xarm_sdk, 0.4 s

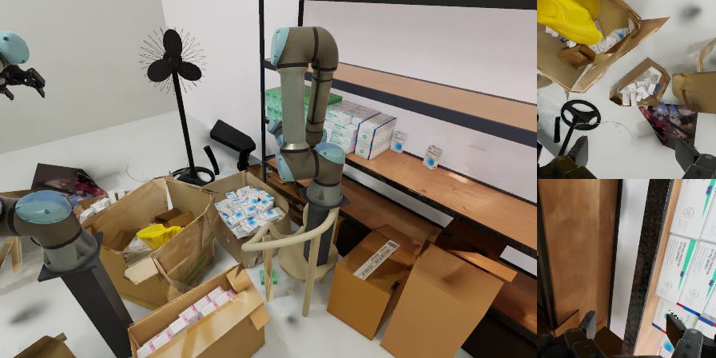R 277 -615 702, -13 -83 -54, 30 -55 78, 74. L 371 529 1087, 48 -2 -88, 2 100 -2, 87. Camera -802 60 1399, 77 -27 -57, -33 -94 0
right.set_servo_cartesian([276.8, -614.5, 701.8, 124.7, 18.8, 3.9])
right.set_gripper_position(718)
left.set_servo_cartesian([370.9, 529.3, 1086.6, -178.8, 28.6, 179.6])
left.set_gripper_position(845)

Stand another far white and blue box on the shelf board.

right.set_servo_cartesian([399.2, -555.8, 595.1, 140.6, 18.1, 8.7])
right.set_gripper_position(717)
